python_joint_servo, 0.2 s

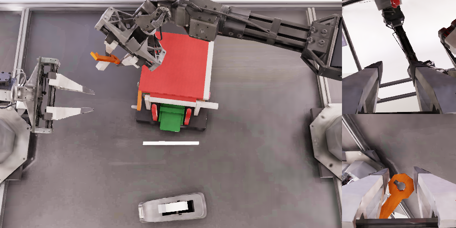R joints -21 32 -25 19 51 84, 163 126 177, -5 60 -80, -40 -75 -53, 26. L joints 35 -40 74 -110 37 -39, 55 175 196, -2 -97 -25, 96 -8 25, 28. Camera -161 14 798, 30 -2 -96, -1 -100 1
right.servo_j([-0.365, 0.550, -0.436, 0.328, 0.897, 1.470])
right.gripper.move(0.026)
left.servo_j([0.618, -0.705, 1.296, -1.912, 0.651, -0.689])
left.gripper.move(0.028)

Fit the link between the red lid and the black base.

right.servo_j([-0.374, 0.501, -0.361, 0.378, 0.870, 1.616])
right.gripper.move(0.012)
left.servo_j([0.619, -0.709, 1.289, -1.920, 0.644, -0.692])
left.gripper.move(0.029)
